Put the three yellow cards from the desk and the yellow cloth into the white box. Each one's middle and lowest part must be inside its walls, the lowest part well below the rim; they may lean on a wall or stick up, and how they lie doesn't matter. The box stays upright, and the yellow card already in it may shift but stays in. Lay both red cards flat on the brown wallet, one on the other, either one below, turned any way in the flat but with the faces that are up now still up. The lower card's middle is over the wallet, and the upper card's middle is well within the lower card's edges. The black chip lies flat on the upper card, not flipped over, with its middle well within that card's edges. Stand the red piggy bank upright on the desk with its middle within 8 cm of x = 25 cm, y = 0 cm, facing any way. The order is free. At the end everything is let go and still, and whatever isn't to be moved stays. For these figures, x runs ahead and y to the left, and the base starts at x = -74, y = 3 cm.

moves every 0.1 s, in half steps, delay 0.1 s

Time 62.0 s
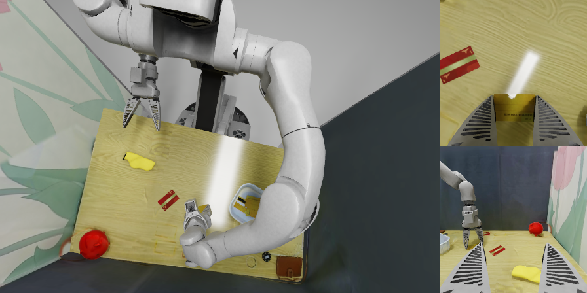C579 R422694304490521403400501510119e450609426 L475747226495598520596500527080e527601242 E500533

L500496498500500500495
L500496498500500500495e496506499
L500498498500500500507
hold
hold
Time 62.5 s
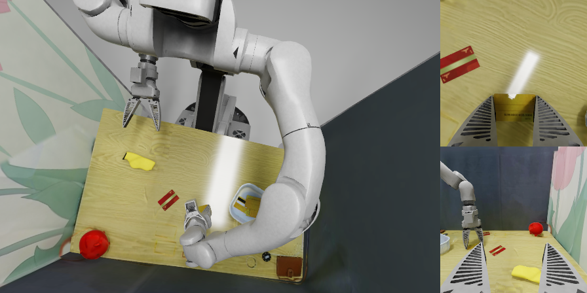C579 R422694304490521403400501510119e450609426 L476747226495598520596500528080e527600242 E500533

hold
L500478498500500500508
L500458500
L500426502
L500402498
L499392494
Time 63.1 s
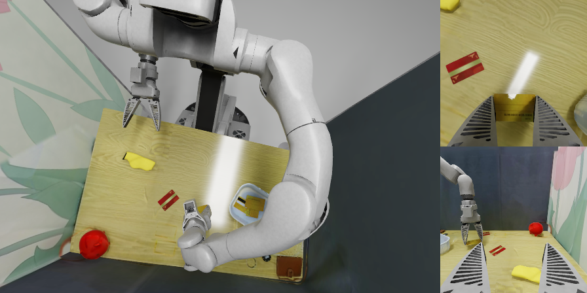C579 R422694304490521403400501510119e450609426 L475734226495598520596500527080e530593243 E500533

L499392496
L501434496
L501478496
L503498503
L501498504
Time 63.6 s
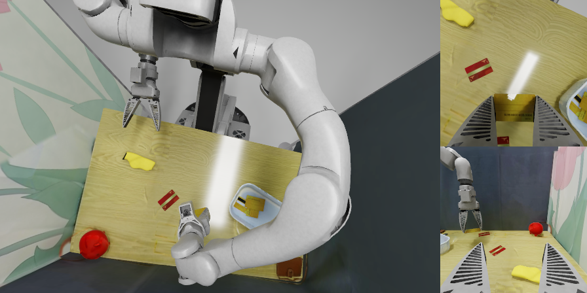C579 R422694304490521403400501510119e450609426 L475721225494598519596500527080e534583245 E500533

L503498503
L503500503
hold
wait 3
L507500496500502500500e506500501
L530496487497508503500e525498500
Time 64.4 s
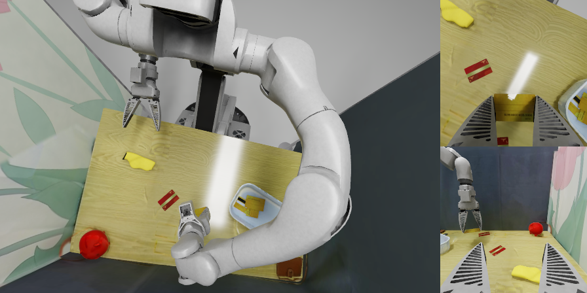C579 R422694304490521403400501510119e450609426 L476720226494598520596500527080e537583246 E500533

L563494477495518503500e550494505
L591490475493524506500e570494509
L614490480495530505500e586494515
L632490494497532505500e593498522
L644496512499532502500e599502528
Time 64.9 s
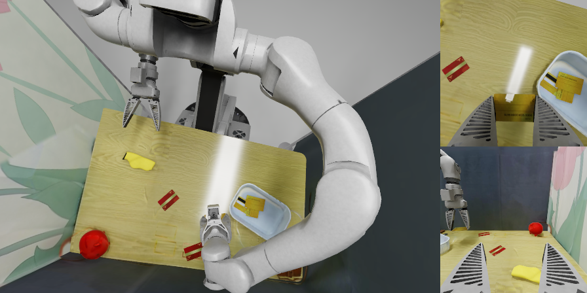C579 R422694304490521403401501510119e450609426 L502719221498599516600502504080e551583249 E500533

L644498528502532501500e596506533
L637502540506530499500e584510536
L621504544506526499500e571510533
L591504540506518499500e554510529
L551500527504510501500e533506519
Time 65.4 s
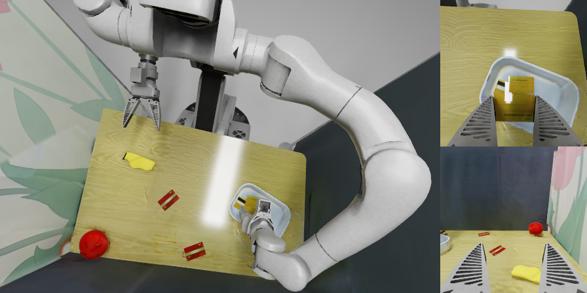C579 R422694304490521403401501510119e450609426 L536720229505598519598499480080e570584255 E500533

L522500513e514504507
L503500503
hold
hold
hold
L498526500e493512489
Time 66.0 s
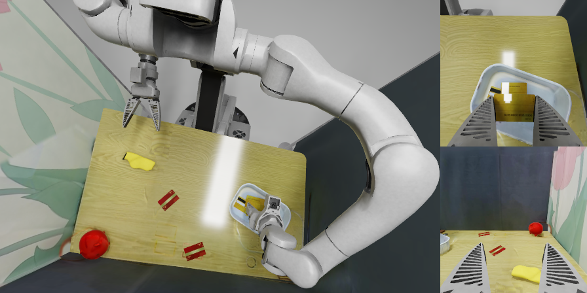C579 R422694304490521403401501510119e450609426 L539720231505598520598500478080e573586257 E500533

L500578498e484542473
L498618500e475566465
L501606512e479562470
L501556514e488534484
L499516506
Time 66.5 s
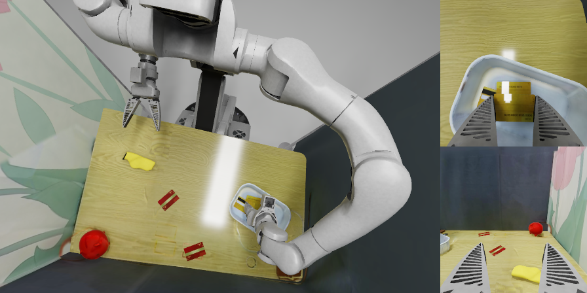C579 R422694304490521403401501510119e450609426 L539739231505598520598500478080e570594253 E500533

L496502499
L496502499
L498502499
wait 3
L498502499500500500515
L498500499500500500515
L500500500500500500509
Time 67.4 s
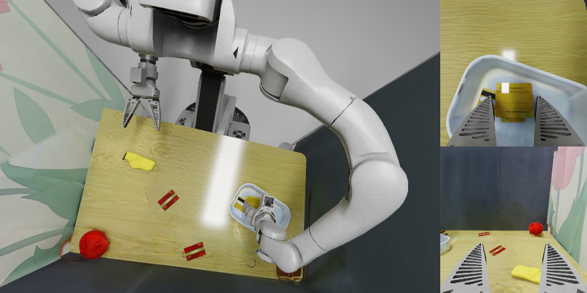C579 R422694304490521403401501510119e450609426 L539739231504598520598500478093e570595252 E500533

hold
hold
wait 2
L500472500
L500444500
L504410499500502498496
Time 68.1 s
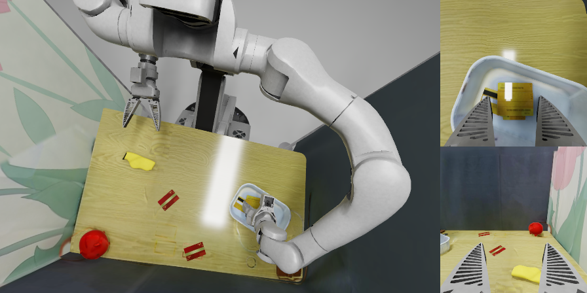C579 R422694304490521403401501510119e450609426 L538734231504598520598500478094e571592254 E500533

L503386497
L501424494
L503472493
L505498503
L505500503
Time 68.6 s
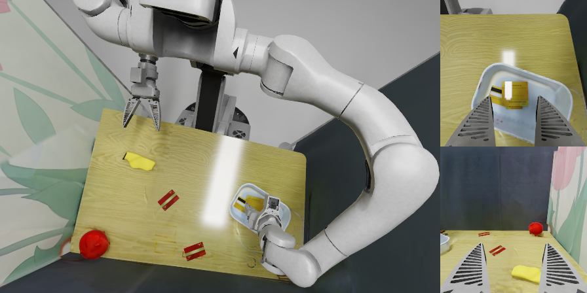C579 R422695304490521403401501510119e450609426 L538720231504598519597500478090e573584258 E500533

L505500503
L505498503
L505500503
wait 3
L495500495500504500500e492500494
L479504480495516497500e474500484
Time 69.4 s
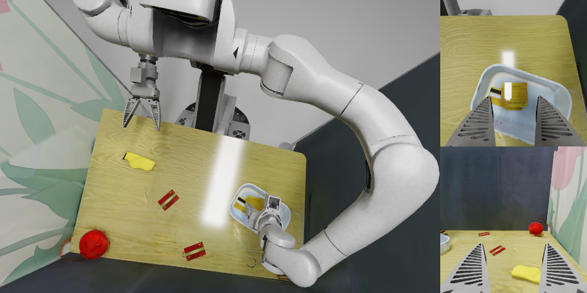C579 R422695304490521403401501510119e450609426 L539720231505598519597499477090e570585256 E500533

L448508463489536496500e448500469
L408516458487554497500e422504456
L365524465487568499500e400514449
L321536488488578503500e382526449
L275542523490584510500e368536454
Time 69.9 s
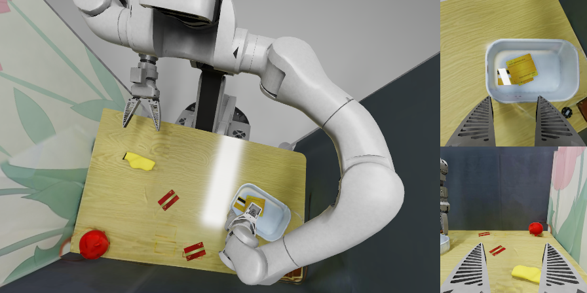C579 R422695304490521403401501510119e450609426 L512722218512599500575491434090e552587248 E500533

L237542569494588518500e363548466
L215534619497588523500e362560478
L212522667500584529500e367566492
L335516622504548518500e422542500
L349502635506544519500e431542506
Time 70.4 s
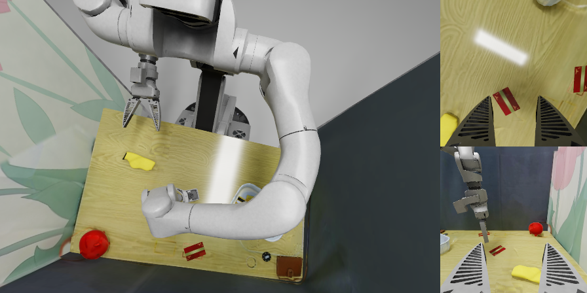C579 R422695304490521403401501510119e450609426 L449727241489599493519495402090e522598243 E500533

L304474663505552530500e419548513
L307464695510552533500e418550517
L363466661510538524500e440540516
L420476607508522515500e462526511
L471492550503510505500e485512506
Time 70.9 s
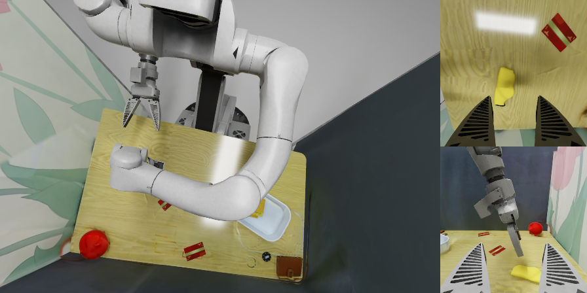C579 R422695305490521403401501510119e450609426 L410719274467594504486499401090e508606246 E500533

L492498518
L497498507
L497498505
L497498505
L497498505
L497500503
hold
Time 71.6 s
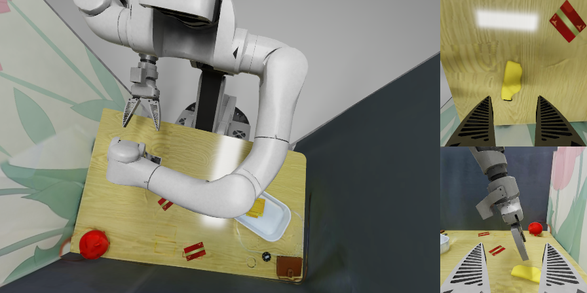C579 R422695305490521403401501510119e450609426 L409719276466594504484499401090e506607246 E500533

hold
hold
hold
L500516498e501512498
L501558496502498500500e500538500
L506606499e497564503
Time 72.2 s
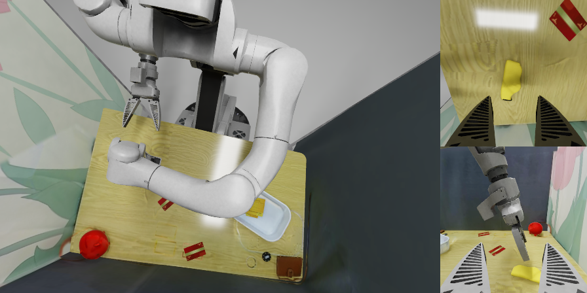C579 R422695305490521403401501510119e450609426 L409723275466594504484499401090e506611247 E500533

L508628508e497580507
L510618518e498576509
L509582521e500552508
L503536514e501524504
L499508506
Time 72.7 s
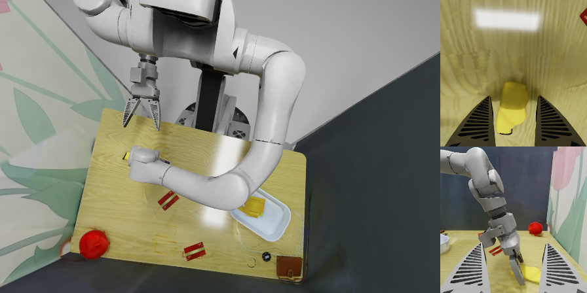C579 R422695305490521403401501510119e450609426 L411747277466594505485500401090e505624248 E500533

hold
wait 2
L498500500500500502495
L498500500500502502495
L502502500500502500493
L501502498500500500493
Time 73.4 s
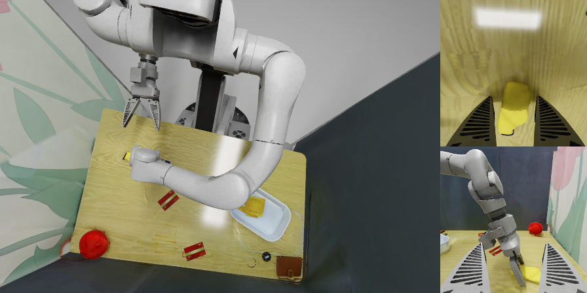C579 R422695305490521403401501510119e450609426 L411747277466594506484500401083e506625248 E500533

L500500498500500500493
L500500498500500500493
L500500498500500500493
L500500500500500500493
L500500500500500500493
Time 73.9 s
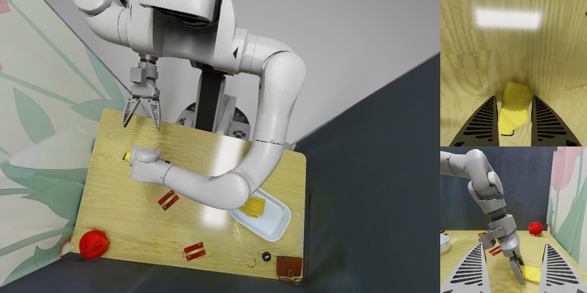C579 R422695305490521403401501510119e450609426 L411747277466594506484500401068e506625248 E500533

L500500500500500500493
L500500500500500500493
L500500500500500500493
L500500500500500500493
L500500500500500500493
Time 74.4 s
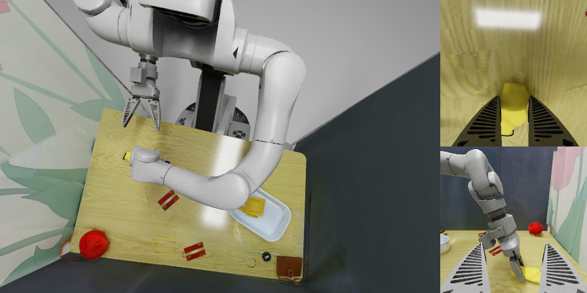C579 R422695305490521403401501510119e450609426 L411747277466594506484500401054e506625248 E500533

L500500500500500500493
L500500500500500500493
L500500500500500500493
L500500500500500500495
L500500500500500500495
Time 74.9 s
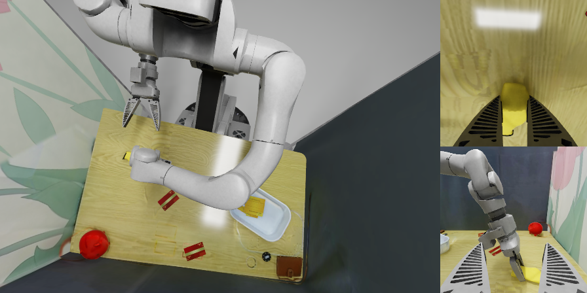C579 R422695305490521403401501510119e450609426 L411747277466594506484500401051e506623247 E500533

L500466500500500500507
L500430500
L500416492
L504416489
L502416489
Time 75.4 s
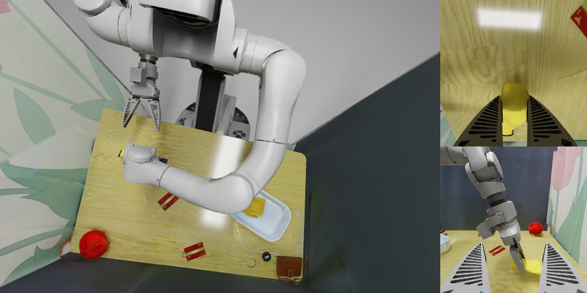C579 R422695305490521403401501510119e450609426 L411731278466594507484501401051e507616246 E500533

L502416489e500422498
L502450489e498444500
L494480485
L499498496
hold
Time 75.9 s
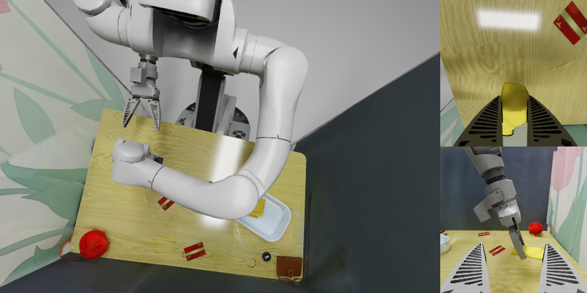C579 R422695305490521403401501510119e450609426 L411721277466594506484500401051e508607246 E500533

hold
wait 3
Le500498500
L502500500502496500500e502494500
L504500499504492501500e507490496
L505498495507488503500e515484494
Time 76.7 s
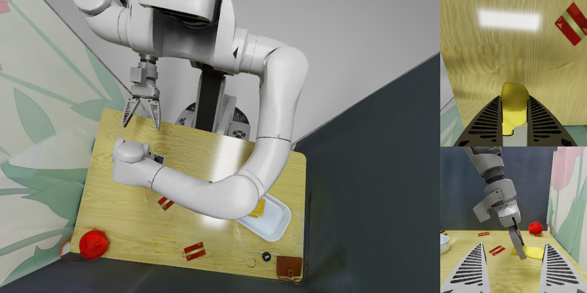C579 R422695305490521403401501510119e450609426 L411720277465594506486501401051e509605245 E500533

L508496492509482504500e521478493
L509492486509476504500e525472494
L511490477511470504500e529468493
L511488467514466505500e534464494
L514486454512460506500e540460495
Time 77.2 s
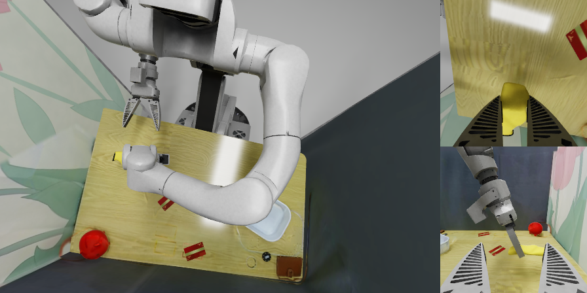C579 R422695305490521403401501510119e450609426 L414720275461592508508512401051e515599244 E500533

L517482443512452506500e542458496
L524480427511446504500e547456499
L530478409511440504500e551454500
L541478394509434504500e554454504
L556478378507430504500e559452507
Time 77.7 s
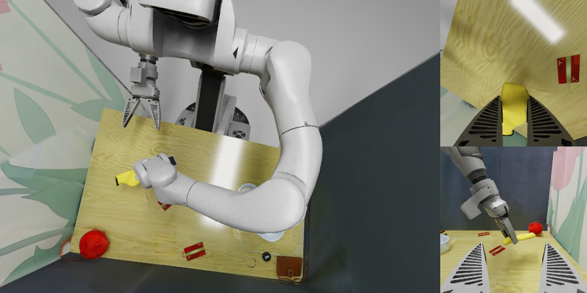C579 R422695305490521403401501510119e450609426 L423716258457590498554524419051e527589244 E500533

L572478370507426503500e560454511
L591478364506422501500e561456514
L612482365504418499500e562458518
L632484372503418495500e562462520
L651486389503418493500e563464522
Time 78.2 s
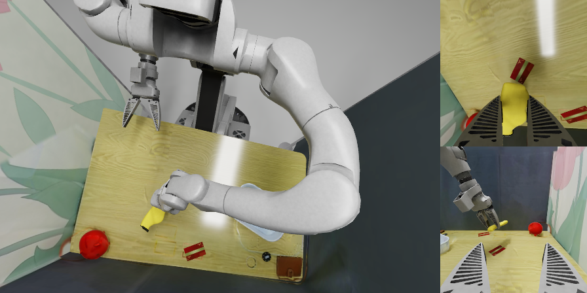C579 R422695305490521403401501510119e450609426 L449714227468592477593526475051e542579248 E500533

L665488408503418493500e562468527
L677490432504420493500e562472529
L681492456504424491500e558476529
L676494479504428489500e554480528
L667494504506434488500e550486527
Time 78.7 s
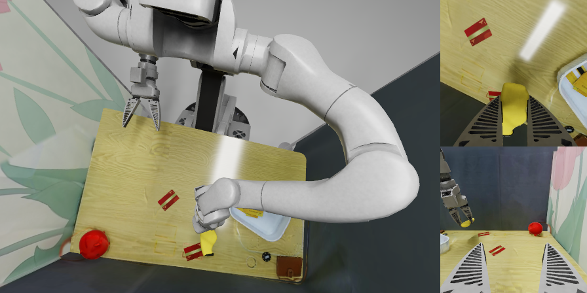C579 R422695305490521403401501510119e450609426 L495714213497595469589517542051e556573254 E500533

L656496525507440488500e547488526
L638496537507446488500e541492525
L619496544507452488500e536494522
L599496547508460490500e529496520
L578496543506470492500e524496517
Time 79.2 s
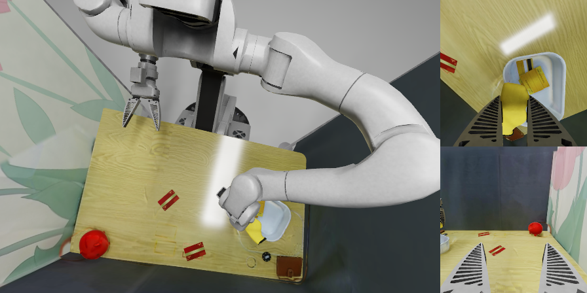C579 R422695305490521403401501510119e450609426 L529714224519596480562503578051e565571259 E500533

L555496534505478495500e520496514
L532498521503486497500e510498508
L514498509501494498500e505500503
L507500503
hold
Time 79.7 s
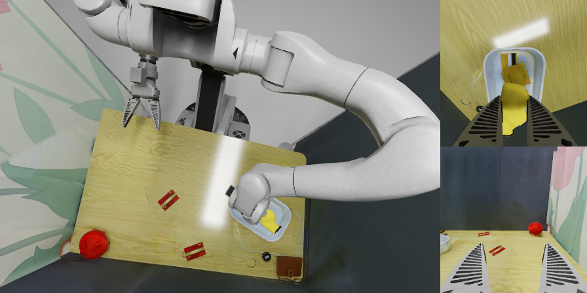C579 R422695305490521403401501510119e450609426 L536713229524596485554500584051e568571261 E500533

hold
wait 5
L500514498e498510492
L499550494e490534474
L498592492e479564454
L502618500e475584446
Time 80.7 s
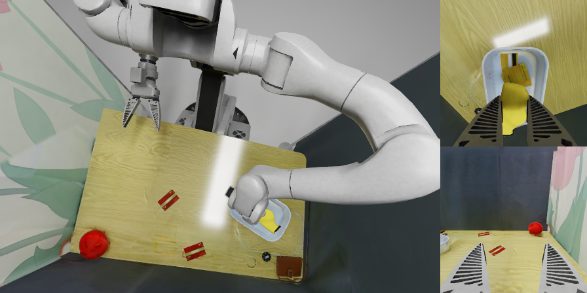C579 R422695305490521403401501510119e450609426 L536722227524596485553500584051e566577257 E500533

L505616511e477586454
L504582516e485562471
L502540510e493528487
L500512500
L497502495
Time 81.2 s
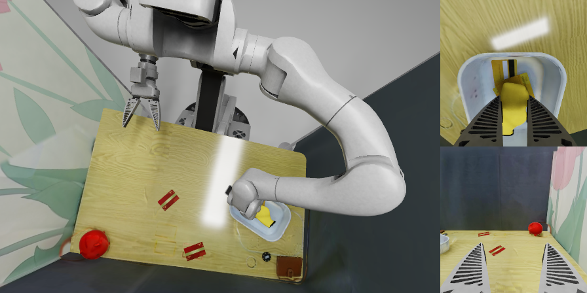C579 R422695305490521403401501510119e450609426 L537738230524596486553499585051e563589250 E500533

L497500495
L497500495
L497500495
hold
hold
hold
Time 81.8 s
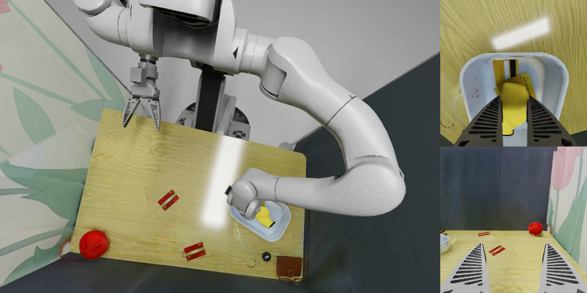C579 R422695305490521403401501510119e450609426 L536738229524596485554500584051e563589250 E500533

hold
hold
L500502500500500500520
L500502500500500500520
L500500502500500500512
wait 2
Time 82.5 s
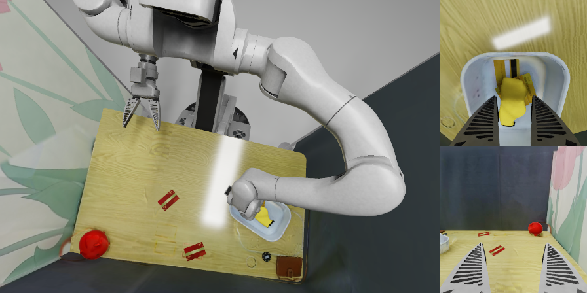C579 R422695305490521403401501510119e450609426 L536738229524596485554500584069e563588251 E500533

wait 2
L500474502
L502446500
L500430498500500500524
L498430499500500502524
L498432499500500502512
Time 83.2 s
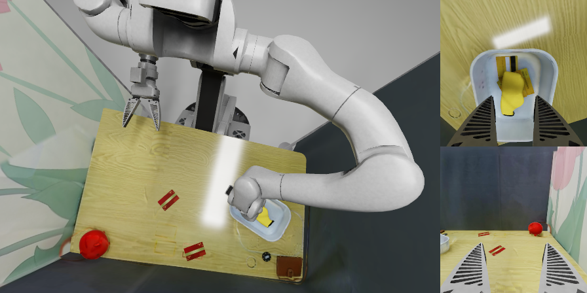C579 R422695305490521403401501510119e450609426 L537727229524596485554500584091e565581254 E500533

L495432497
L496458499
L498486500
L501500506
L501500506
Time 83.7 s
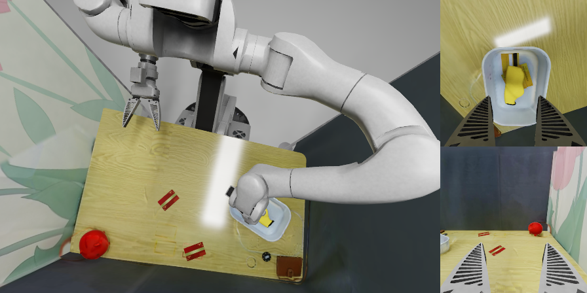C579 R422695305490521403401501510119e450609426 L536719228523596484554501584092e568574259 E500533

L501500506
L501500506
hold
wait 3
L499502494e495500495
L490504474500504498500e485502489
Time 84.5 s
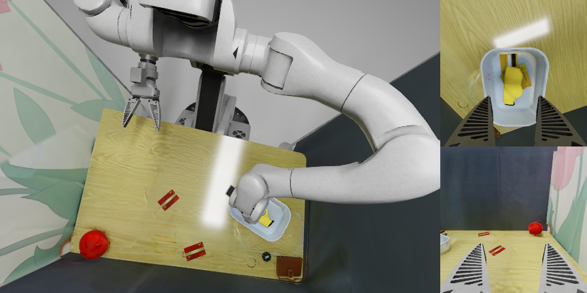C579 R422695305490521403401501510119e450609426 L536719229523596485554500584092e566574258 E500533

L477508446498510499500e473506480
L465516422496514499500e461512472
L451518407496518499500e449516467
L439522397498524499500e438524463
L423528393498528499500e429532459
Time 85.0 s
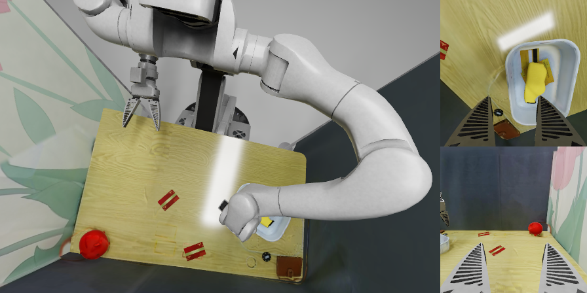C579 R422695305490521403401501510119e450609426 L526721208521595479564503577092e557577252 E500533

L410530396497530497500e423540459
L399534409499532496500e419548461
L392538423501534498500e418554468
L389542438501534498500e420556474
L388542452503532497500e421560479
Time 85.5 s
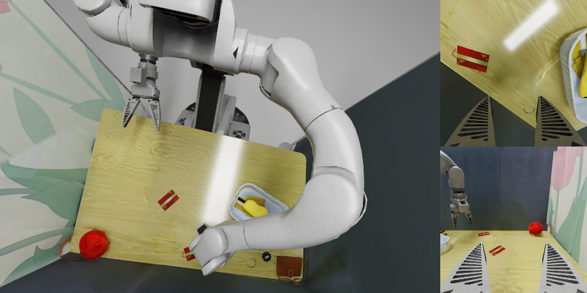C579 R422695305490521403401501510119e450609426 L499727184515595472583503556092e539588245 E500533

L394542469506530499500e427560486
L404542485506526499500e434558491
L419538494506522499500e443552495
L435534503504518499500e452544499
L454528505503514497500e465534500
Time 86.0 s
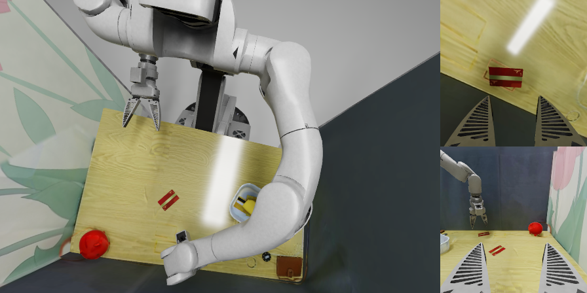C579 R422695305490521403401501510119e450609426 L477735178510596473593501537092e524599242 E500533

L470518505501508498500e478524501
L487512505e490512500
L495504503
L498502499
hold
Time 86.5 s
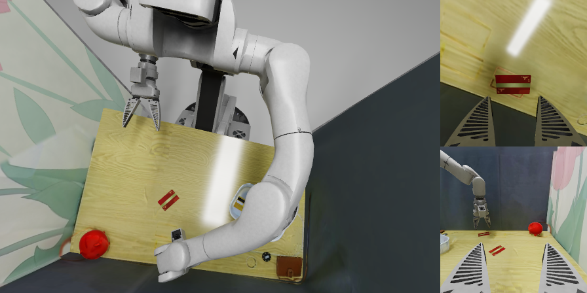C579 R422695305490521403401501510119e450609426 L473737179510596474594500534092e520603242 E500533

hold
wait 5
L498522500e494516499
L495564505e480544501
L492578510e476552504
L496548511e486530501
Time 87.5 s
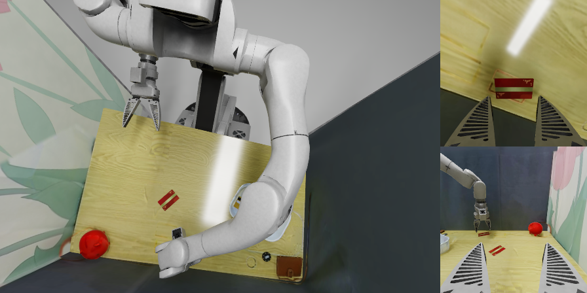C579 R422695305490521403401501510119e450609426 L473746180510596473594499534092e518607242 E500533

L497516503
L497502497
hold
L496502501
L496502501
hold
